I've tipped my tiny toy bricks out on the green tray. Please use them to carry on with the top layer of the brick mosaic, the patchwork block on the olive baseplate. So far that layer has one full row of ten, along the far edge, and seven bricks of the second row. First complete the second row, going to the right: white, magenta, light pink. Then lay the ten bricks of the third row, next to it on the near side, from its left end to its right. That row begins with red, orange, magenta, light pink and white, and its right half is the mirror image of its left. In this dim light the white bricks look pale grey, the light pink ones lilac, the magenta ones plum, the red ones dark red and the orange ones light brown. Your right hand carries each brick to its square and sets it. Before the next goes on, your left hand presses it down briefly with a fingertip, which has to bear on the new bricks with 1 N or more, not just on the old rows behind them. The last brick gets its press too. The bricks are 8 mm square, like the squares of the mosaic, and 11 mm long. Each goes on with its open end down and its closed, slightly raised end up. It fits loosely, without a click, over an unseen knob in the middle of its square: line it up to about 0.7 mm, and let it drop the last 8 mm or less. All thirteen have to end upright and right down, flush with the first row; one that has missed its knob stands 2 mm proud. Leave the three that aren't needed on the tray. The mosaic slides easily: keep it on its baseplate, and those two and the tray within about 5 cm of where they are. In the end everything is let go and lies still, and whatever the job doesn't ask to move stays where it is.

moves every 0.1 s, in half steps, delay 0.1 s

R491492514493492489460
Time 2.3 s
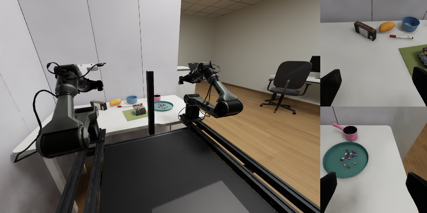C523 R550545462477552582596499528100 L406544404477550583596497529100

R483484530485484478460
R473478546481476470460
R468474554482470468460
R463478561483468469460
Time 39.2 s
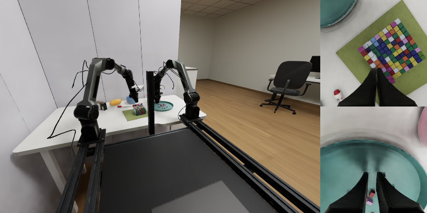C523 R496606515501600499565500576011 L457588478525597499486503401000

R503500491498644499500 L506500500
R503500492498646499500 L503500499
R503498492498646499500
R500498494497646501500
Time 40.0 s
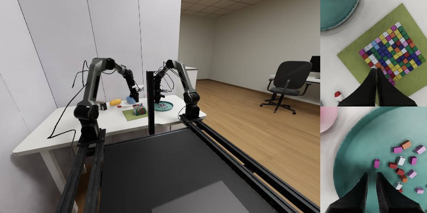C523 R497606515500600499580499440011 L457587479526597499485503401000

R501498496
R501498496
R502498494
R502498494
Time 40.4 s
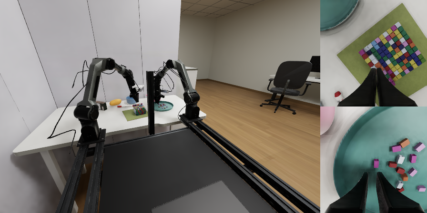C523 R497606515500600499578499437011 L457587479526597499485503401000

R501498496
hold
hold
hold
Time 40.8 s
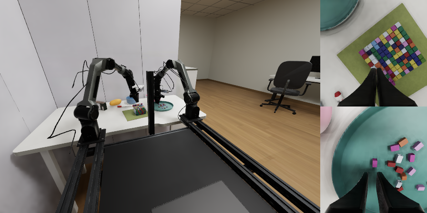C523 R497606515500600498577499437011 L457587479526597499485503401000

hold
R503500503500500500507 L516506503
R506502506500500500507 L530512506
R508502507 L537514509
R508502507 L533512509
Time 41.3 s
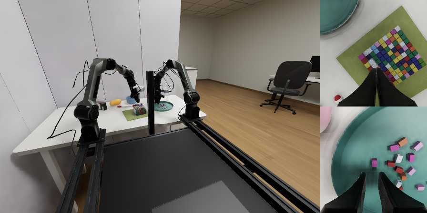C523 R497606515500600498577498436017 L459588478525597498484502401000

R511502510 L520508509
R516504514 L509506510
R512504513 L504504508
R507506509 L502502507
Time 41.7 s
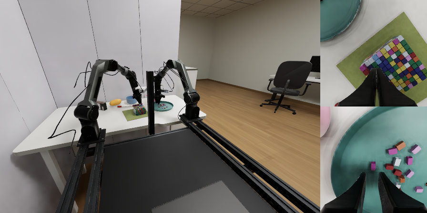C523 R498606516500600498577498436018 L463590478525597498484502401000

R504510506 L502502507
R502512505 L502504507
R502514505 L502504505
R502516505 L502506505
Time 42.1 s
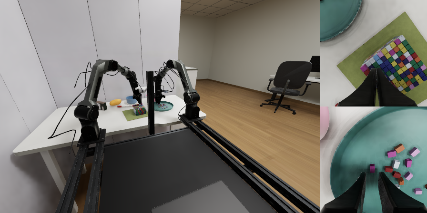C523 R499606516500600498577498436018 L463590479525597498484502401000

R502516505 L501506504
R500518506 L501510503
R502520505 L501512503
R502518505 L500512500
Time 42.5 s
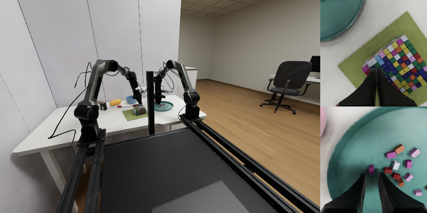C523 R499608516501600497577497436018 L463591479525597499485503401000

R502514505 L501510498
R503510503 L501508498
R503510503 L499506497
R503510503 L499506497
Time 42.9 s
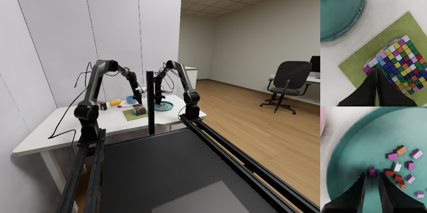C523 R499609516501600497577497436018 L463592480526597500485504401000

R503508503 L499508497
R501506503 L499506497
L499506497
L499506497
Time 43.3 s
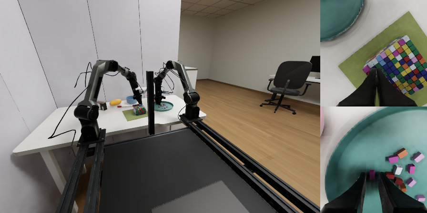C523 R500610516501600497577498436018 L463592480526597500485504401000

L501506498
L501504498
L499504497
L499504497
L501504498
L501504498
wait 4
R500500500500498500489 L500482500
R500500500500498500489 L500462500
L474454491499494502500
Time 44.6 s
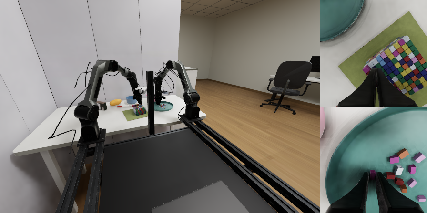C523 R499610517500600498577498437011 L463592480526597500485504401000

L447448481499490502500
L432444482504488501500
R501486498 L416446485504484499500
R501472498500500500508 L410452483504482501500
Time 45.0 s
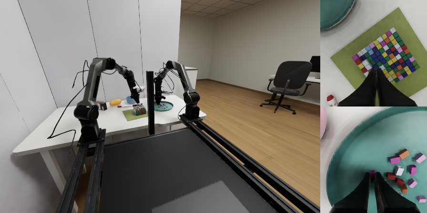C523 R499610517500600498578498437006 L458588475525597497490499401000

R500462500 L414458485504482501500
R488464481500490500500 L414460485504482499500
R475470463502478501500 L412462484506480500500
R468480453502472501500 L416462485506480500500
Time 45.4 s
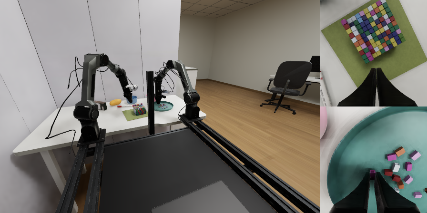C523 R499607516501600497579498439006 L444585471525597497501497400000

R463486442500468500500 L415464487506478500500
R462488444502468501500 L414466485506478502500
R463486449504468501500 L416468485508478503500
R473486467503446503500 L414470485508476501500
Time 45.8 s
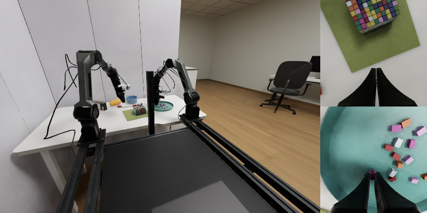C523 R494607506502600495588496452006 L431583466526597498513495401000

R486486486503424503500 L410470483508474503500
R494486500505414504500 L412472484508476503500
R495486502505416504500 L419472484508476503500
R494488504503424503500 L424474486508478503500
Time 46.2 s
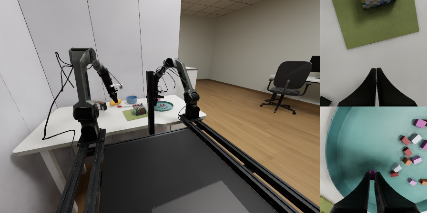C523 R492607502502600495599497489006 L418582462526597501527494404000

R496488505504434501500 L434474489508480503500
R496488505504444501500 L443476493508484503500
R496488505504454501500 L453476496509488503500
R497488503504470501500 L464476500509492503500
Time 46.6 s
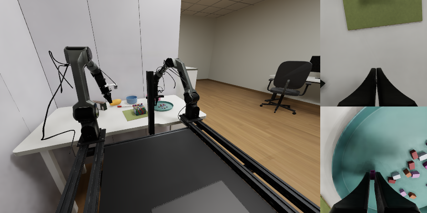C523 R492607502503600495597499524006 L409582459526597504537494407000

R497488503503440503500 L477476505509496505500
R497488503503404503500 L485476505507498505500
R497494503503418503500 L487478506508498503500
R494500504503454503500 L487478506508498503500
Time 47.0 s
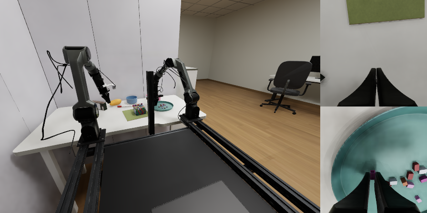C523 R492607502503600495586500551006 L407582458526597505540494408000

R494504504504486501500 L487478506507498505500
R497510503 L492482506505500504500
R497514501 L492488504
R499510502 L494492504
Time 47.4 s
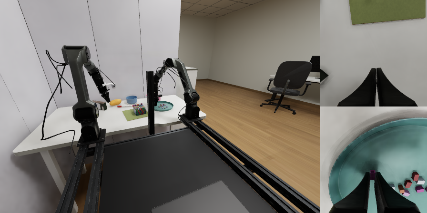C523 R491608502502600496574501567006 L406580458525597507540497408000

R499508502 L497494503
R499506502
R499504502
hold
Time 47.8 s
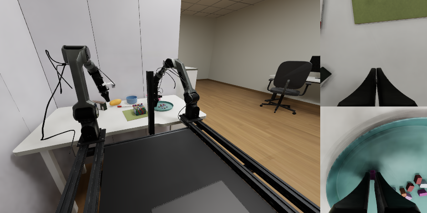C523 R491609502502600496574501567006 L405579459524597508539498408000

hold
hold
hold
hold
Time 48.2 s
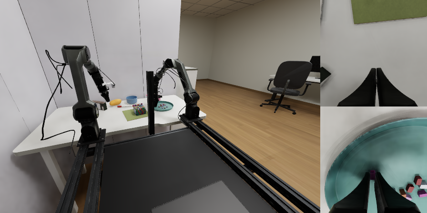C523 R492610502503600496574500567006 L405579459524597508539498408000

R497498501502500501514
R498498499502500501508
hold
hold
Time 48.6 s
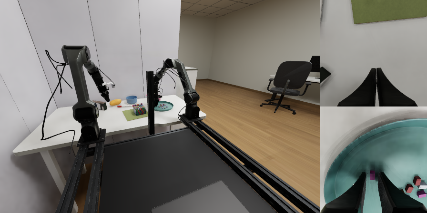C523 R492610502503600497574500567016 L405579459524597508539498408000

hold
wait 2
R500496500509500512500
R501494498519500524500
R500494500527500531500
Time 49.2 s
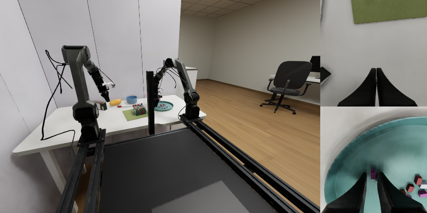C523 R492610501500600500574500567015 L405579459524597508539498408000

R497490503530502534500
R494490506532502535500
R495488509534502535500
R493488513536502536500
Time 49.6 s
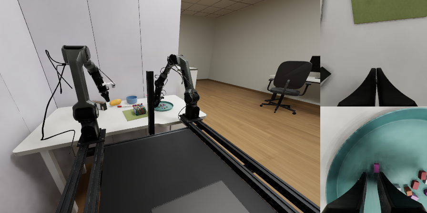C523 R492610500485598513573502568015 L405579459524597508539498408000

R495488513536502536500
R495488515537502534500
R495488515539502533500
R497488514540502531500
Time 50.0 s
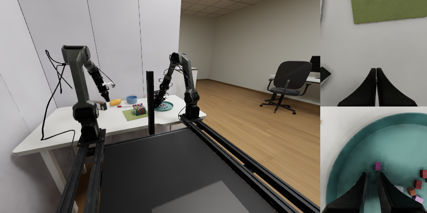C523 R492609499465588532573503569015 L405579459524597508539498408000

R497490514542502530500
R497494514529502519500
R498496512516502508500
R499496510508502503500
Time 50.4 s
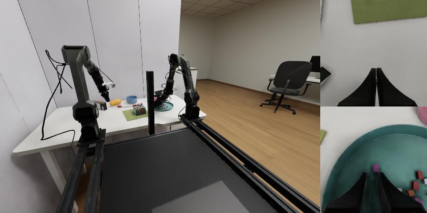C523 R492608500454575547573502568015 L405579459524597508539498408000

R500500506
R501502504
R501504504
R501504503
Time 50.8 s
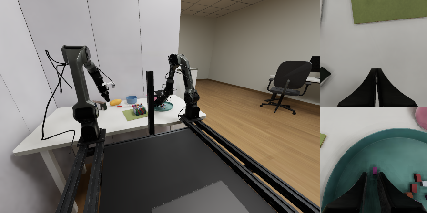C523 R492607501453573550574501568015 L405579459524597508539498408000

hold
hold
hold
hold
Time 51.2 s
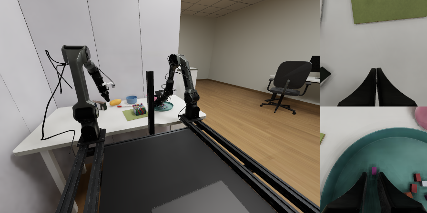C523 R492608501454573550574500568015 L405579459524597508539498408000

R499502504
R498504506
R498504506
R497502508
R497502508
R497504508
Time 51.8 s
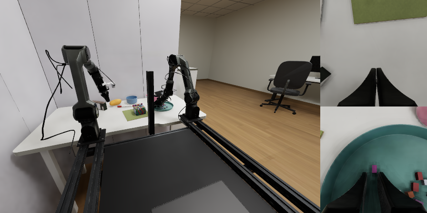C523 R492609501454574550574500568015 L405579459524597508539498408000

R498502506
R498502506
R501502504
R501502504
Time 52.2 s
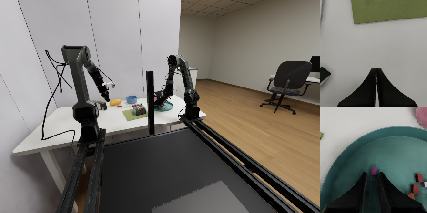C523 R492609501453573550574500568015 L405579459524597508539498408000

R499502502
R499502502
hold
hold
hold
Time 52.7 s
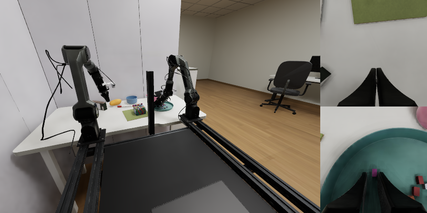C523 R491609501453573550573500568015 L405579459524597508539498408000

R503502499
R503502499498500499492
R503502499498500499492
R503502499
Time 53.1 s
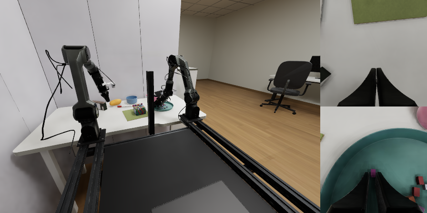C523 R491609501453573550573500568008 L405579459524597508539498408000

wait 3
R503502499500500500507
hold
R503476499
R503452499
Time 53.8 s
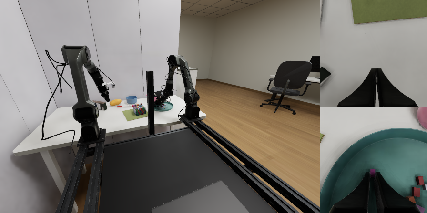C523 R491609501453573550573500568006 L405579459524597508539498408000

R494416487494490498500
R483386477492480499500
R471394462496470492500
R465414456502464482500
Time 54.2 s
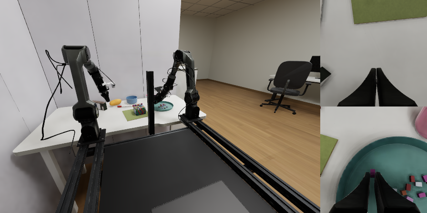C523 R491597499452577543569503572006 L405579459524597508539498408000

R460440450511462474500
R457452447514464473500
R454462450520466473500
R453468452524470475500
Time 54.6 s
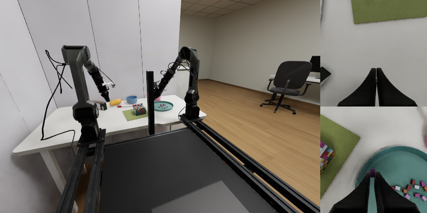C523 R487590492456582536555493583006 L405579459524597508539498408000

R451472457530472477500
R451476459531472477500
R449482463533474478500
R451492464533476478500
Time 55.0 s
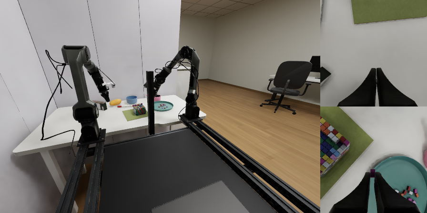C523 R481586484463584541537473589006 L405579459524597508539498408000

R452498468536478481500
R454500473536480483500
R464498481527484490500
R467496484525486494500
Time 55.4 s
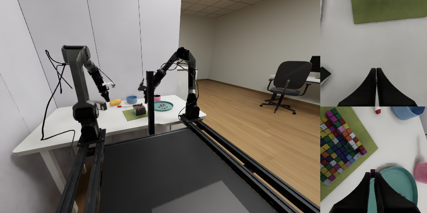C523 R473587479469579553519451585006 L405579459524597508539498408000

R469498487523488495500
R467500486523488495500
R470498487518490498500
R480496491527460471500
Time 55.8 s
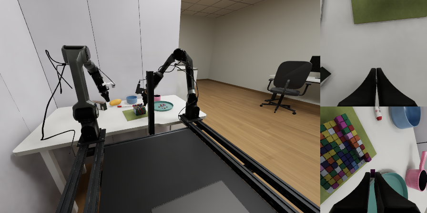C523 R470588477469573561511439579006 L405579459524597508539498408000

R486494493537432443500
R487494493548408419500
R488496492551398410500
R488496492550396407500
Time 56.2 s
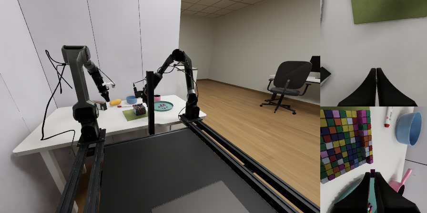C523 R470589477469571563466429562006 L405579459524597508539498408000

R490496492550396407500
R490496492549398409500
R491496490549398409500
R491496490549398409500
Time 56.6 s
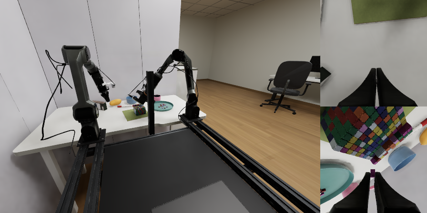C523 R470588477469570564416449515006 L405579459524597508539498408000

R490496492549398409500
R487500493532430439500
R483504494518462468500
R482508498505486491500
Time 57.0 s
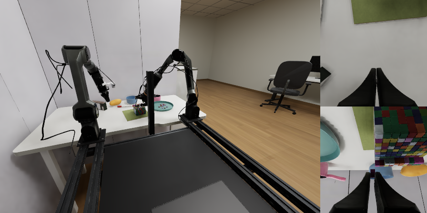C523 R470588478468569564409496458006 L405579459524597508539498408000

R479510499501494498500
R484506497
R487502495
R489500494
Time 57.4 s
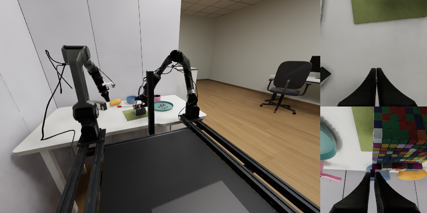C523 R468590478468569564411502454006 L405579459524597508539498408000

R489498494
R489498494
R490498492
R492500493
R494500494
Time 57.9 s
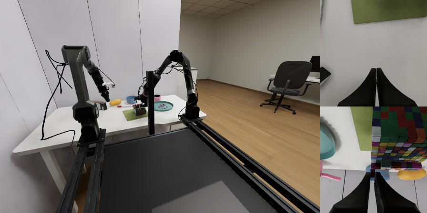C523 R468590478468569564411501454006 L405579459524597508539498408000

R495502496
R497502497
hold
hold
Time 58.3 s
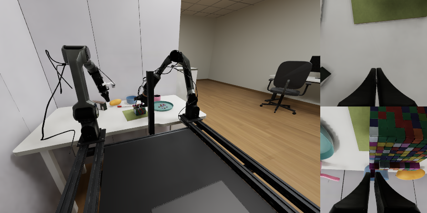C523 R467590478467569564412501453006 L405579459524597508539498408000

hold
R501506498
R501512498
R501512498
R499512497
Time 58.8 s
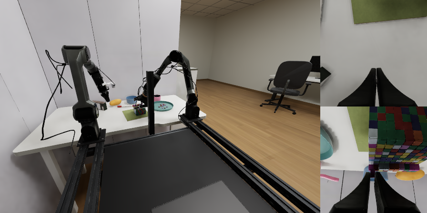C523 R467591478467569564412501453006 L405579459524597508539498408000

R498514499
R497512501
R495506502
R495502502
